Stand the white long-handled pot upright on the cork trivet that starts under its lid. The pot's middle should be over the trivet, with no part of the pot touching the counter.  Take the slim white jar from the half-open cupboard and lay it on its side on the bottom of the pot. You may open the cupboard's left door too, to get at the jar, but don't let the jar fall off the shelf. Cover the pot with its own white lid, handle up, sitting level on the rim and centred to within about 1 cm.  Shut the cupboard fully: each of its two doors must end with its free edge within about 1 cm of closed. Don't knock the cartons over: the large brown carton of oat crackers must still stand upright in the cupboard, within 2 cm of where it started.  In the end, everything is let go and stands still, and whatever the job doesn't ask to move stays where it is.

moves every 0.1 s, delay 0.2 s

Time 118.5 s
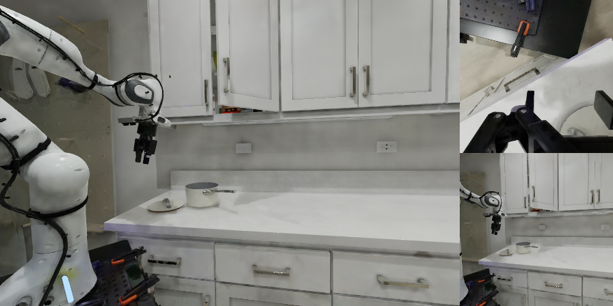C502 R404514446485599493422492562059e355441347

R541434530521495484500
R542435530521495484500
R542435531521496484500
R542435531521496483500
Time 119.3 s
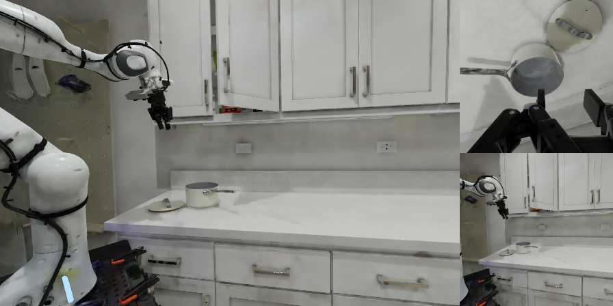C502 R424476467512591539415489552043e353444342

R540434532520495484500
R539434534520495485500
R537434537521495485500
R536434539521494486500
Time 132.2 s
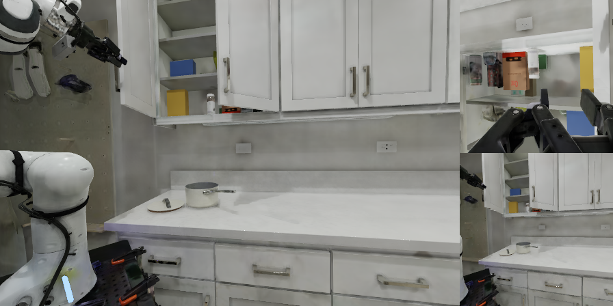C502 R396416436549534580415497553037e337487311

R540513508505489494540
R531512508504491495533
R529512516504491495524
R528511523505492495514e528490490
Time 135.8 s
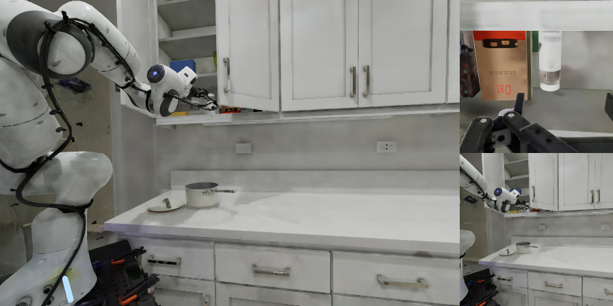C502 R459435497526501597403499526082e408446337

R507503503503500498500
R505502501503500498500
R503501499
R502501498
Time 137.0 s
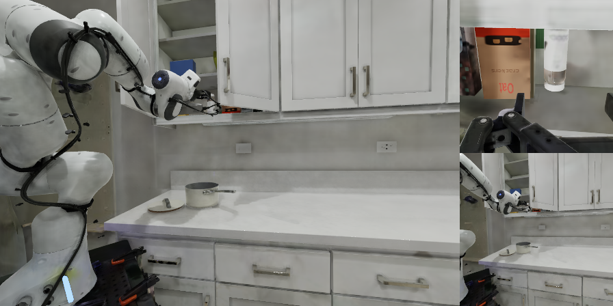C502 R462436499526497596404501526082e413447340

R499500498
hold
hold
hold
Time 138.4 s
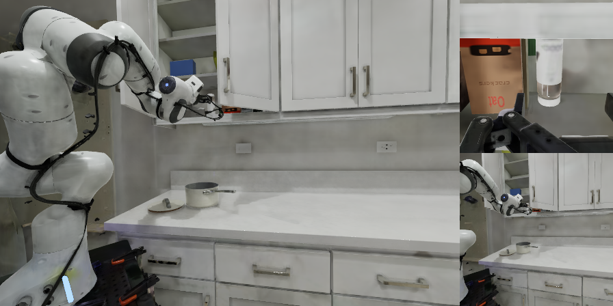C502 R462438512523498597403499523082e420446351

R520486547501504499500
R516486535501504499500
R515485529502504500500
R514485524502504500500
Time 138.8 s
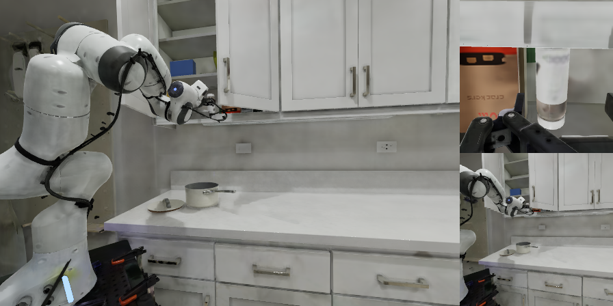C502 R465439526523498597403500523082e423444364

R514487522502503500500
R513487519501503500500
R511487516501503500500
R510487513501503500500
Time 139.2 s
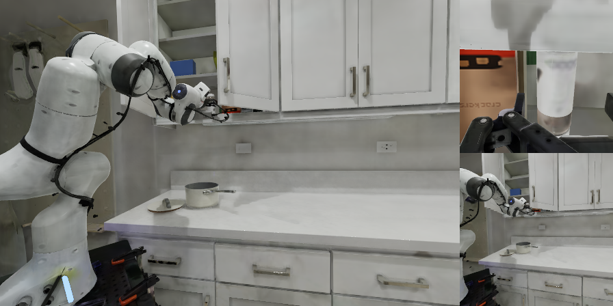C502 R467438533523498597403500523082e425445372

R510488512
R509489511
R509489511
R508489510
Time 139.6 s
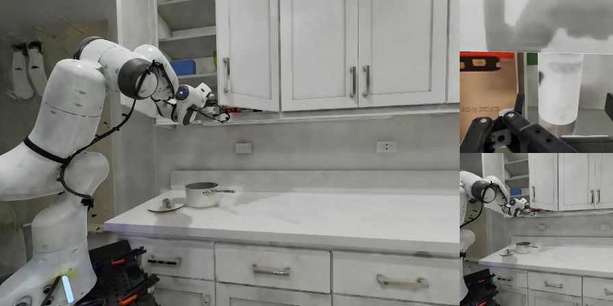C502 R468437537523497597403500523082e426445376

R508489507
R507490504
R507490502
R506491501
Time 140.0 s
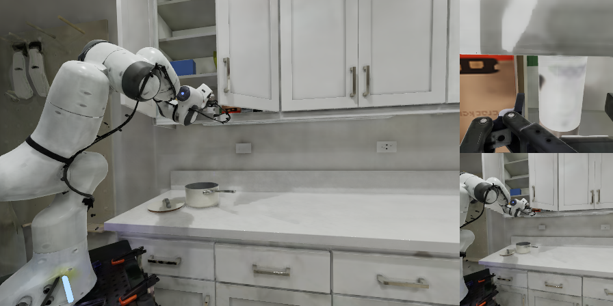C502 R469437539524497597403500524082e426446379

R506491501
R505491501
R504492501
R502495501
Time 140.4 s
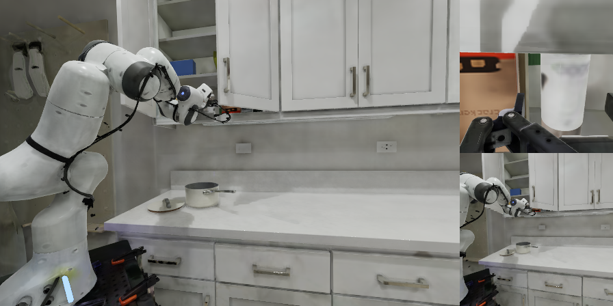C502 R470436540524496597403500524082e426446379

R501498501
hold
R501502500
R501502500
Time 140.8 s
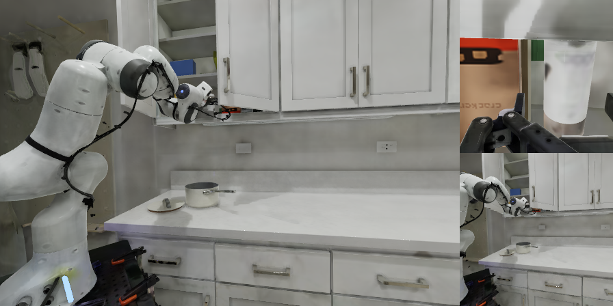C502 R470434540526497597403501526082e424444380

hold
hold
hold
hold
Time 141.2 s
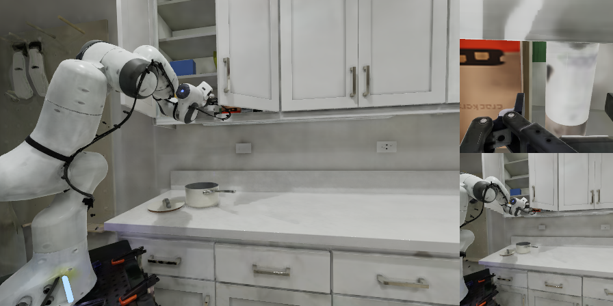C502 R471435540526497596404501526082e424444380

R499500500500499501460
R499500500500499501460
R499500500500500501460
R499499500501500500460
R499499500501500500460
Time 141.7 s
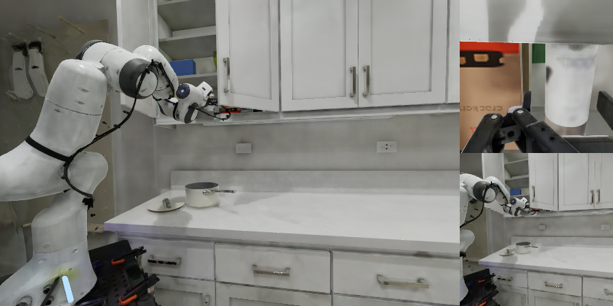C502 R471435540526498597403500526064e424444380

R499499499501500500460
R500499499501500500460
R500499499501500500460
R500499499501500500460
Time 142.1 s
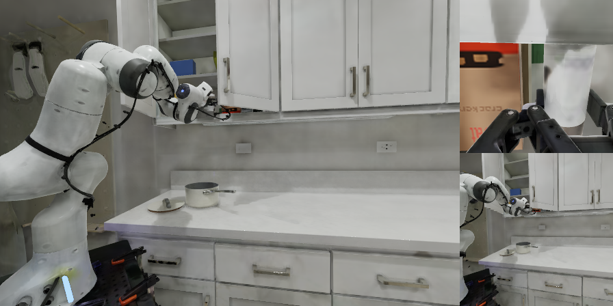C502 R470435540526498597403500526045e424444380

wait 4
R496492487
R492485474
R492486473
R492494464
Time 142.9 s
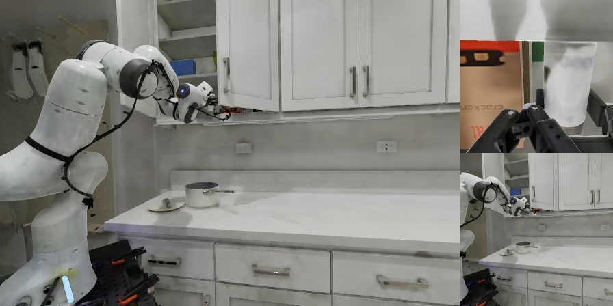C502 R470433539526496597403499526045e424444379

R491504460
R489509454497499499490
R490510461497499499490
R489514460496499500490
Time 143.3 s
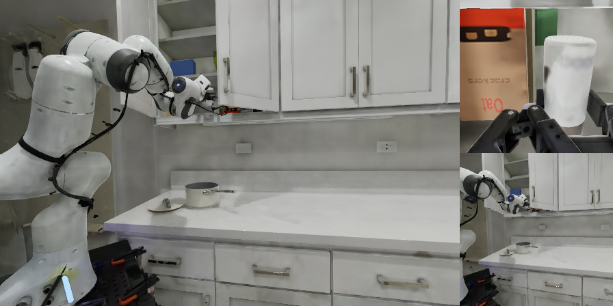C502 R469429529527495596404498527045e421443370

R487517458496499500490
R485520455495500500490
R487519463495499500490
R488528467494501501490
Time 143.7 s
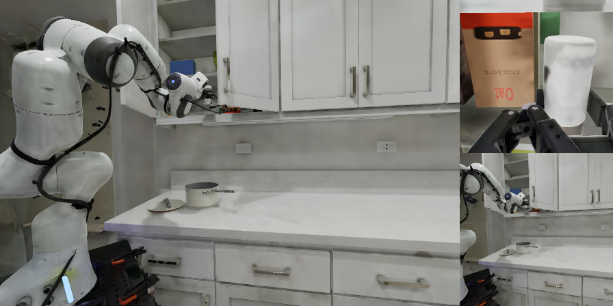C502 R468430517528495596404498528045e418443358

R489538471492502502490
R490546471491503503490
R492540477492503503490
R494544480491505503490
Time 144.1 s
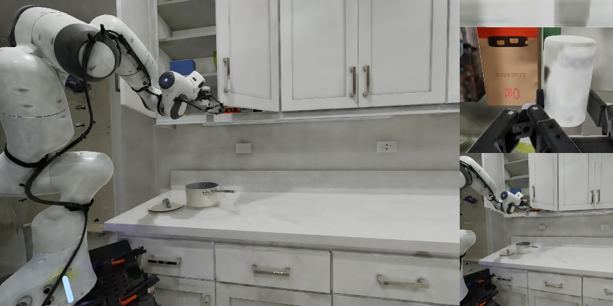C502 R467435507530499595405499530045e413443349

R495547483491506504490
R496553484490507504490
R498547488491506504490
R500549488491507504490
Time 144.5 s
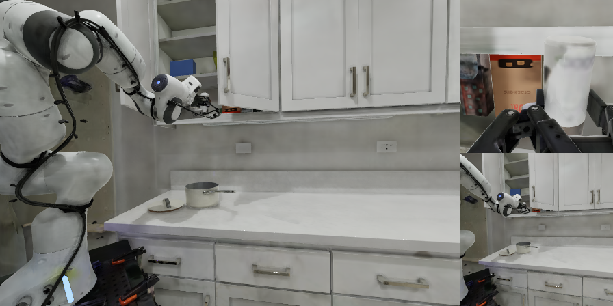C502 R465446500534506594406498534045e406442345

R502550487491508504490
R502554486490509504490
R502547488492508503490
R502549489491507503490
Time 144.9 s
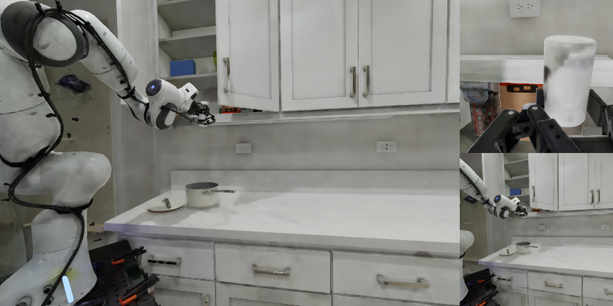C502 R464458497538515591408498539045e399440344

R501551490490507504490
R501555490489508504490
R501547492491507503490
R500550494490506504490
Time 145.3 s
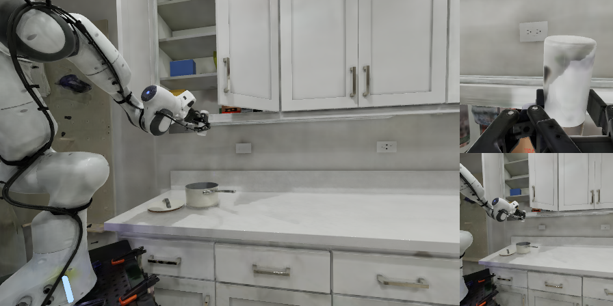C502 R464470494542523588410498544045e393438347

R499552496489505505490
R498556497488505506490
R498549497489504505490
R497551500488503506490
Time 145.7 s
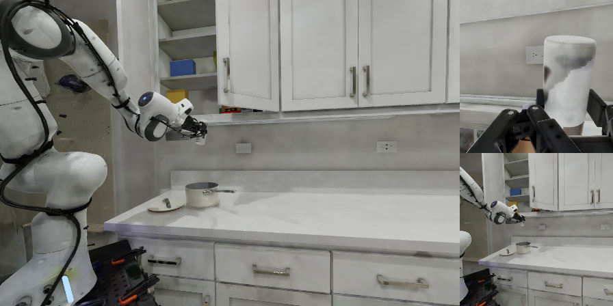C502 R462482493545532583412499548045e388436351

R496553503487502507490
R494557505485502508490
R496548504488502506490
R495548507487501507490
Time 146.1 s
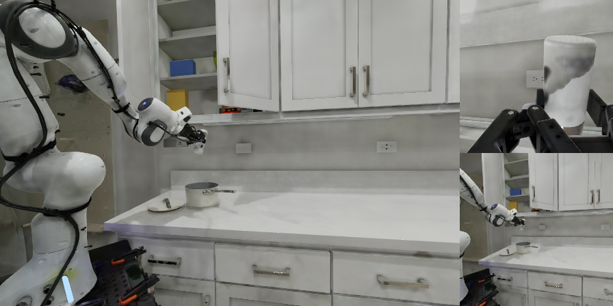C502 R460495494545542579413500549045e385434357

R494550510486500508490
R493552513485500509490
R497543512488500507490
R497543514488500507490
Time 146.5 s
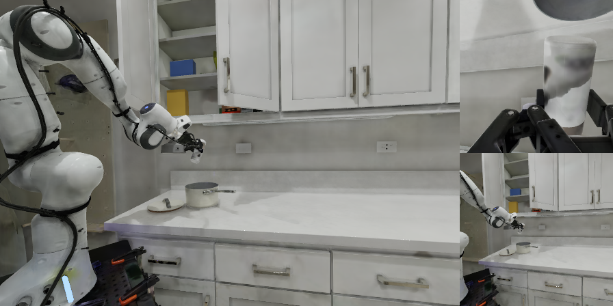C502 R456507496541553574413501548045e383433363

R496546515487500508490
R494549517486500509490
R496543515488500508490
R498540513489500508490
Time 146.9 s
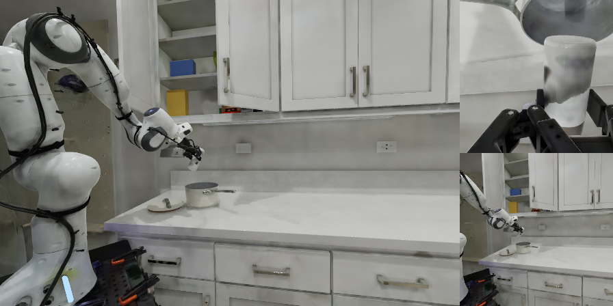C502 R452518500537564568411502546045e381432371

R499536511490500507490
R499533509490500507490
R500529508491500506490
R501525506492500505490
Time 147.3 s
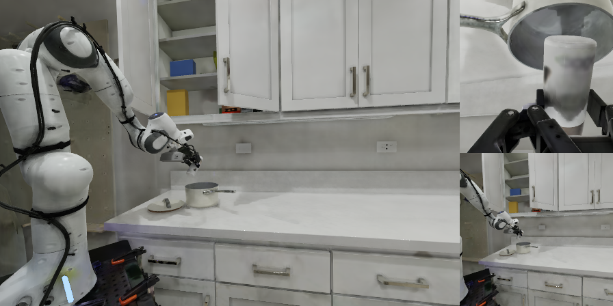C502 R449528504532572562411501545045e381433379

R502522504494500504490
R502520503494500504490
R501520502494500504490
R501519501494501504490
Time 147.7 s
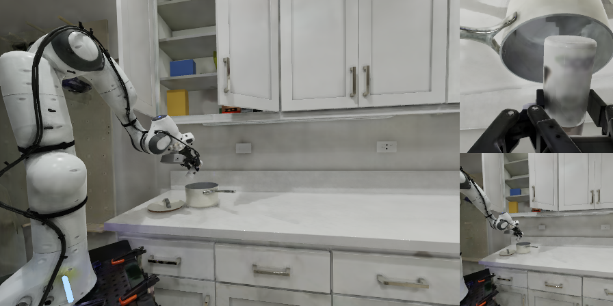C502 R448532506530576558410501544045e382433383

R501518501494501504490
R502516500495501503490
R503514499496501503490
R504512498496501502490
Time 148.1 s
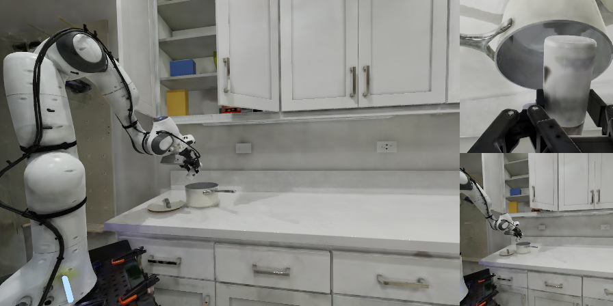C502 R447535508528578556410500544045e383433385

R504510497497501502490
R504510497497501502490
R504509497497500502490
R504508497497500502490
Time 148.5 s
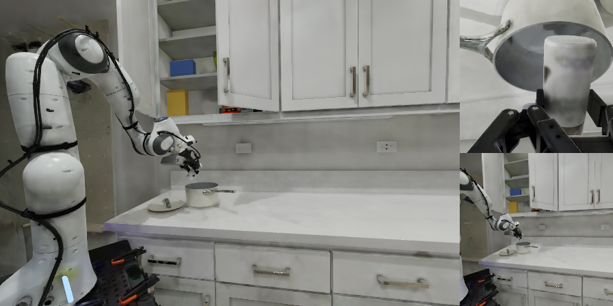C502 R447536508528578556410500544045e384433386

R503505499
R502503499
hold
hold
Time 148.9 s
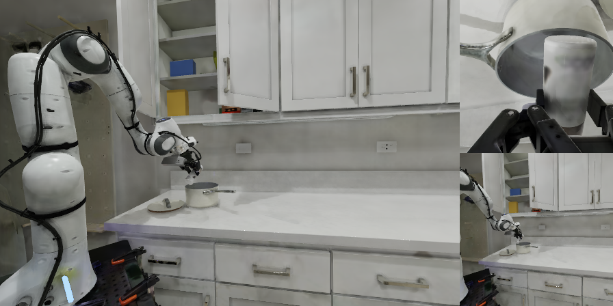C502 R448538507527580553411500545045e385433387

hold
hold
R505503513
R511507526
R517511536
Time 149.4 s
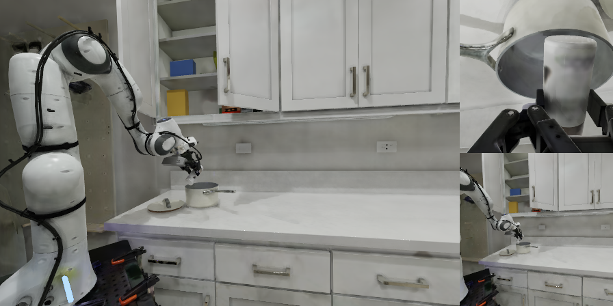C502 R448539507526580553410500544045e386434387

R520520540498502504490
R520528542496502506490
R516526537495502506490
R511531530491502508490
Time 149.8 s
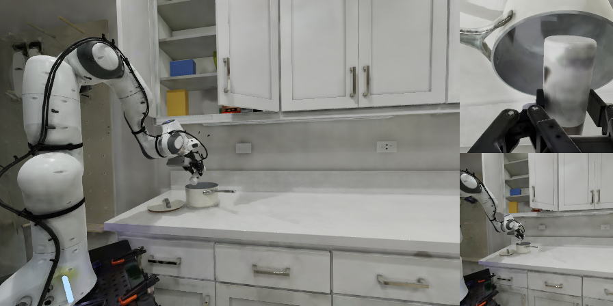C502 R451541515527582551410503543045e394436393

R506536523486502510490
R503539518482502511490
R501540517481501511490
R498538515480500512490
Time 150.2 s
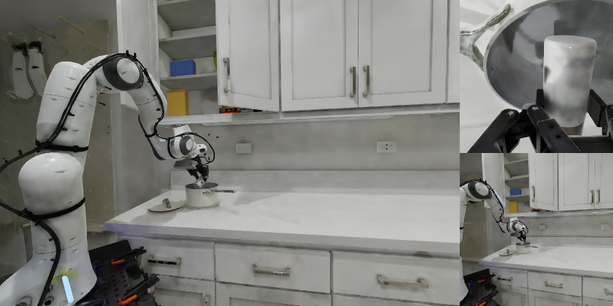C502 R456551521521589540410501544045e404441401

R496536512480500512490
R495534510480500513490
R494533508480500513490
R494532509486500510490
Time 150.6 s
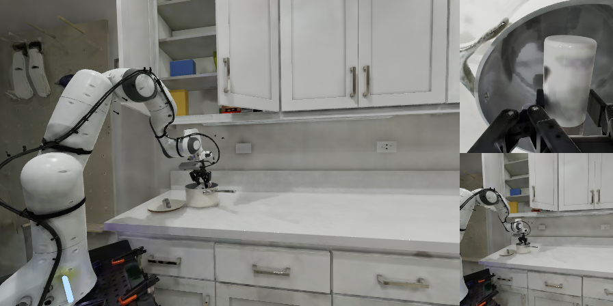C502 R456562522512597519410502544045e412447409

R495530511492500507490
R495528509497500504490
R495523506498500503490
R496517505
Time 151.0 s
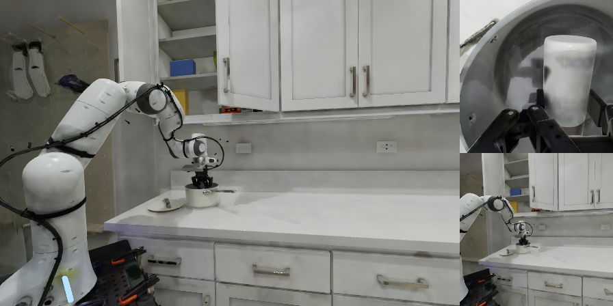C502 R456571522503600505410501544045e418455416

R496513505
R496511505
R496510505
R497511505
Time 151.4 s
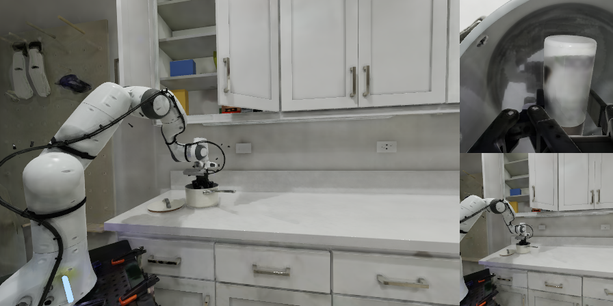C502 R456576522501600503410500544045e420458419

R497510505
R497508505
R498506506
R498506506
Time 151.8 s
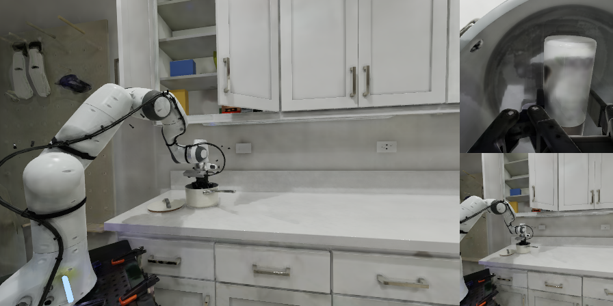C502 R455578522500600502410499544045e420459419

R497506506
R497506506
R497506506
R497505505
R497505503
R497505501
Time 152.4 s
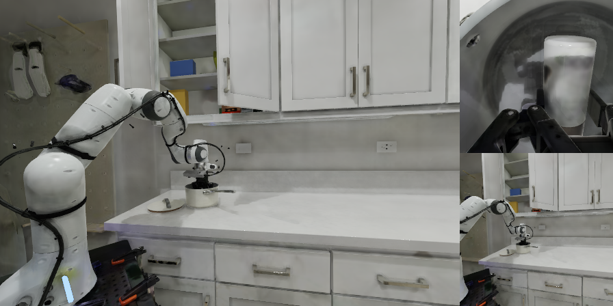C502 R455578523501600503410500544045e420459420

R497505500
R498505500
R497505500
R497505500499500501518
R497505500499500501518
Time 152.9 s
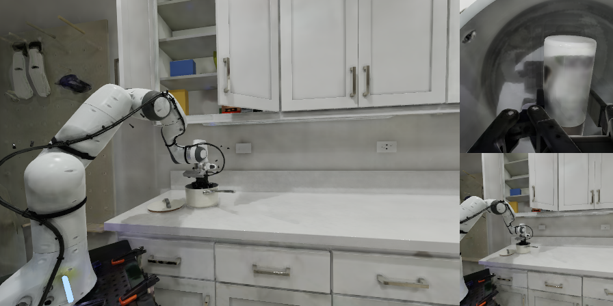C502 R455578524502600503410501544045e420459420

R497505500499500501518
R497505500500500501517
R499502500500501501509
R501497501
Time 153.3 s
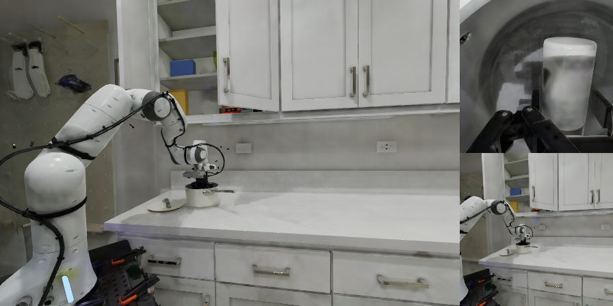C502 R455580523502600502410501543058e420459421

R502494501
R501494501
R500496499
R499497498
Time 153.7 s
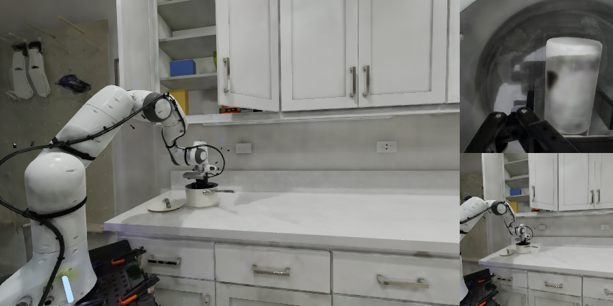C502 R455581524501600503410500544063e420460421

R499498497
R499498497
R499473496500500499500
R499448496501500499500
R499438492508501495500
R498439488515501491500
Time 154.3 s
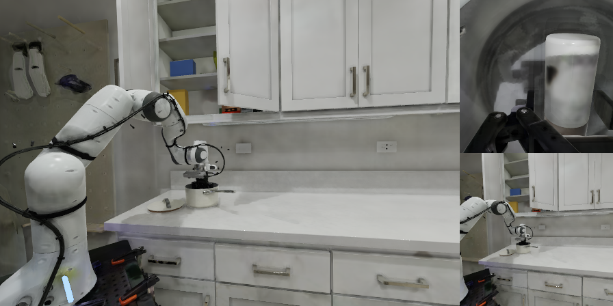C502 R455578525501600504411499545063e419459420

R496449481520502488500
R495460474522503487500
R495464460522505487460
R494464448522507487460
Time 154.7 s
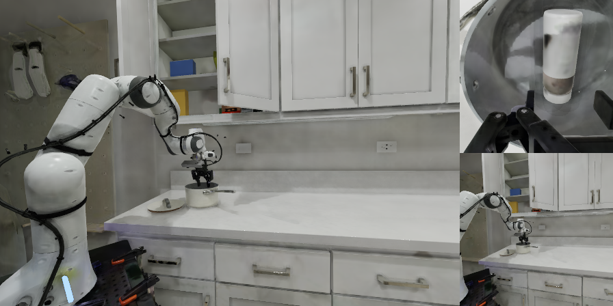C502 R457559527510598520411500545063e412449412

R494467441518507488460
R494470437514508490460
R493473438512507492461
R493480450509506494470
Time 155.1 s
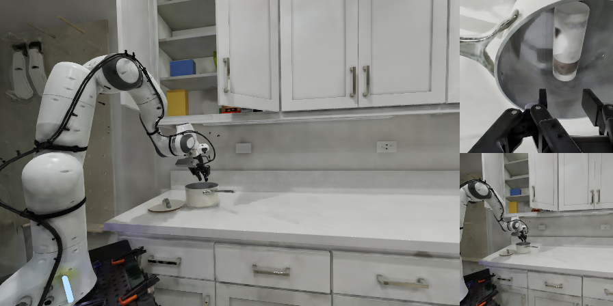C502 R458548517523589539413500549035e401439399

R496476444510506493480
R500470437512506491490
R507462430514505489500
R510456427514504488500
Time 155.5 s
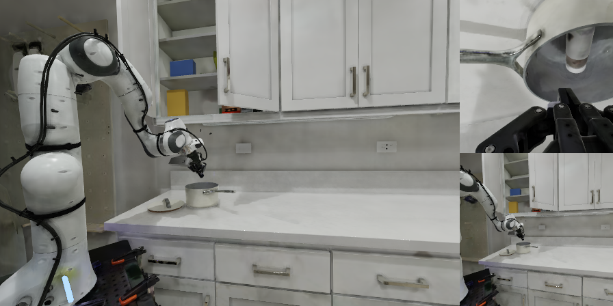C502 R459540504531582548417499556000e390434387

R514451432513502488500
R518449438512500489500
R524448446512498491500
R528449453511497491500
